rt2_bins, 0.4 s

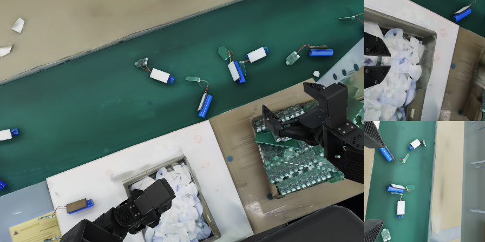R 368 -213 211, 79 16 -60, 17 -98 -3, 108. L 240 124 86, 13 -48 -87, -96 -26 0, 17. Camera 192 94 1030, 22 -8 -97, -33 -94 0

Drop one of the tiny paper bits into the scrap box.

0 128 128 128 128 128 128 0 128 128 125 128 128 128 229
